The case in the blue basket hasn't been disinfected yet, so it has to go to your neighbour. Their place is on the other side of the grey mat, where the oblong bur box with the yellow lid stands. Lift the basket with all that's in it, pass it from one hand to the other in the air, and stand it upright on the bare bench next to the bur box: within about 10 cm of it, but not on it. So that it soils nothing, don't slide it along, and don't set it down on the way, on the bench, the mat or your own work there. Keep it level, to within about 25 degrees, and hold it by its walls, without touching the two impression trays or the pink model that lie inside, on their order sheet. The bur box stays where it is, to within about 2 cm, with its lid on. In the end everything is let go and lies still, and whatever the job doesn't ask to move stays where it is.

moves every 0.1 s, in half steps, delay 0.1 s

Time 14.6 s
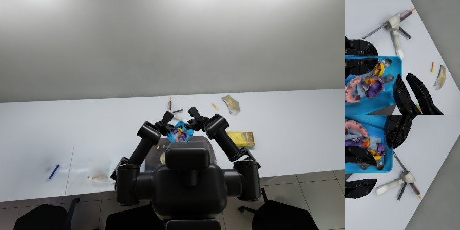C559 R514799408454578543568500573028e586752318 L491802404543578546573500432003e430756306

R494516503
R494516503
R496510501500502500471
R498504500500502500471
R498502498500500500479e509494505
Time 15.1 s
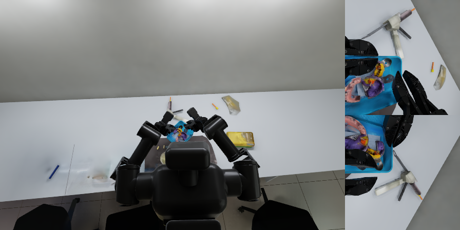C559 R513802410455578543569500573012e585753317 L491802404543578546573500432003e430756306

Re511494506
hold
hold
hold
hold
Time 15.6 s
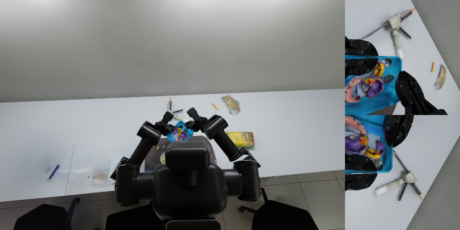C559 R513802409455578543569500573003e586752318 L491802404543578546573500432003e430756306

hold
hold
L502500500500500500526
L502500500500500500526
L500500498498500500522
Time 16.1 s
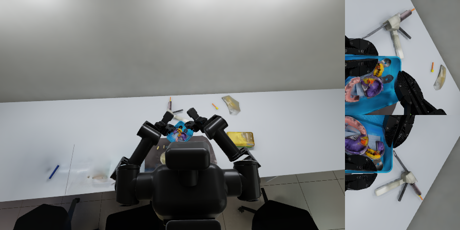C559 R513803409455578543569500573003e586752318 L491802404543577547573500432013e430756306

R503498504 L498502498498500500509
R503498504
R502498502 L500504498
L500504498
hold
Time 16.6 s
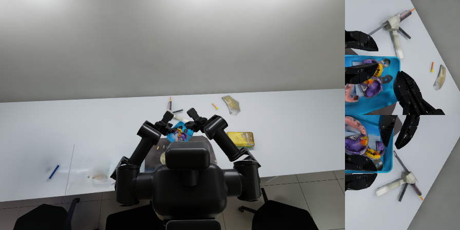C559 R513803409455578543569500573003e586752318 L491801404543578546573500432028e430756306

L495474491503500495500
L488446486509500493500
R516500498 L479436483514498488540
R533500493 L481440481516500486540
R555502488500504498497 L481448479516500486540
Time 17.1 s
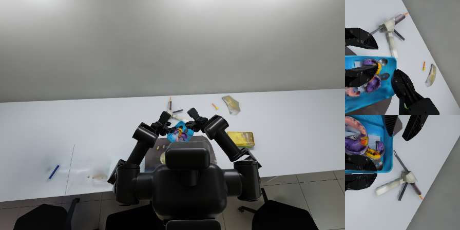C559 R515802409455578543569500573003e587752317 L490791402548571552573500432046e427756301

R566502482498508500497 L481452481514498486540
R572502479498510500497 L486476488507498493538
R574504479500512500497 L491494495502500498527
R569504478500514500497 L498500498500500500514
R569504476498514500497
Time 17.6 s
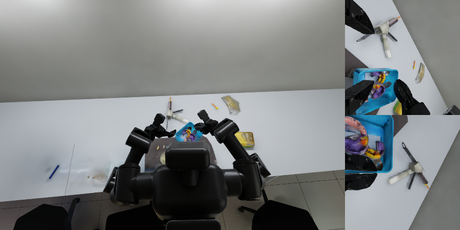C559 R531802405458578547574499567003e596752308 L487784399553563557573500432103e423757292

R571502473498514500497
R573502475498516498497
R571504473498518498497
R569504474500518500497
R570504469500518500497e520494444
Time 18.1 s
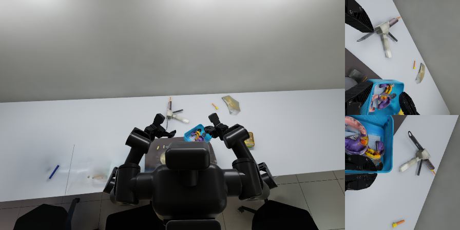C559 R549802400465578552583499556003e601752296 L487784399553563557574500432105e423757292

R570504469498518500497e518492447
R573502471500518500497
R571502471500520500497
R566504466498520500497
R566504466498520500497
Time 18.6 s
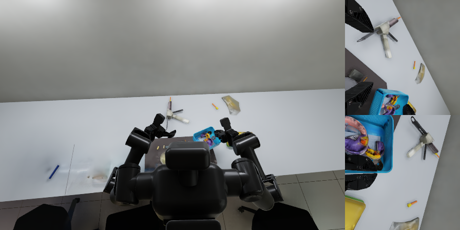C559 R566802393474578557591499542003e603751282 L487784399553563557574500432105e423757292

R568504466498520500497
R566504466498520500497
R566504466500520500497
R565504464500518500497
R565504462498518500497
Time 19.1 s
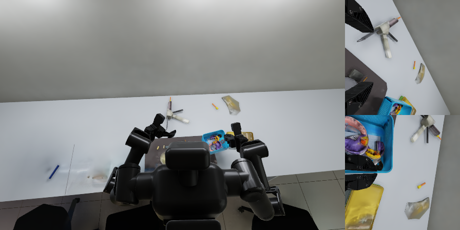C559 R583802386484578561597499526003e601750270 L487784399553563557574500432105e423757292

R565504464498518502497
R563504462500518502497
R565506462500518500497
R563506460498516500497e498482458
R563506460498514500497e500482462
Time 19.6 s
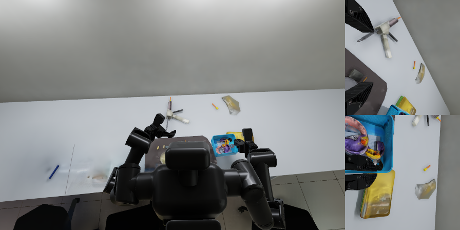C559 R599803377493578563599500511003e599748260 L487784399553563557574500432105e423757292

R567508458500514498497
R566510456500514500497
R564514454498512500497
R564514456498512500497
R560520457498508500497
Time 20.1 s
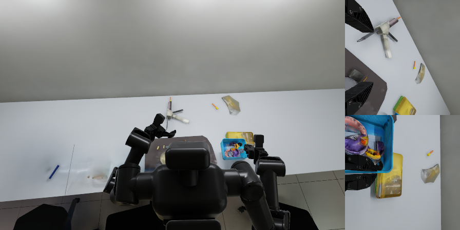C559 R614804368500577563600500500003e598744251 L487784399553563557574500432105e423757292

R558526457
R538522470
R525530478
R518536483 Le490496501
R517544479 Le490496501
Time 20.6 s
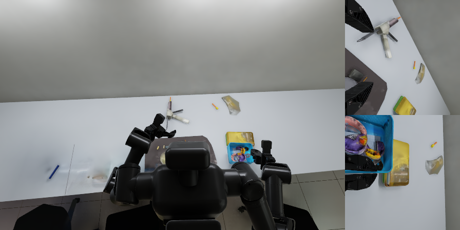C559 R625809362502577563600500498003e598740246 L487784399553563557574499432105e423757292

R508528487
R501524494
R499524496e508494501
R497526496e508496501
R497522496
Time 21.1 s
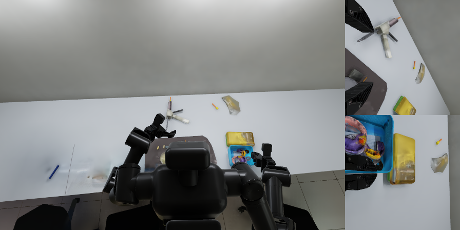C559 R627815360502578563600500498003e599740246 L487784399553563557574500432105e423757292

R497522496
R500518498
R500518500
R500518500
R498510500
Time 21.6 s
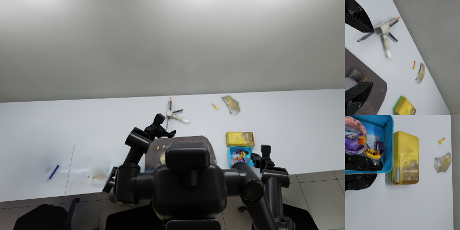C559 R627820359502578563600500498003e599740246 L487784399553563557574500432105e422757292

R498504498
hold
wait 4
R498508500
R498514500
R498512500
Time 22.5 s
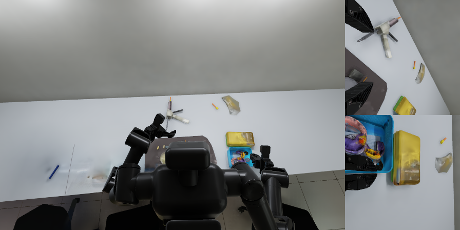C559 R627821359502578563600500498003e599740246 L487784399553563557574500432105e422757292

R500508500
R500508498
R499508496
R499508496
R499508494
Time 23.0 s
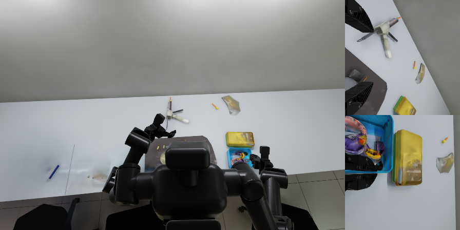C559 R627823359502578563600500498003e598740246 L487784399553563557574500432105e422757292

R499510494
R499510492
R501512490
R500514488e508492497
R500500500500500500497
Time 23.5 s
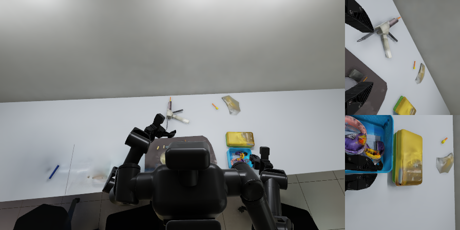C559 R627824359501577564600500498003e598740246 L487784399553563557574500432105e422757292

hold
hold
hold
hold
R500502500500500500526
R500502500500500500526
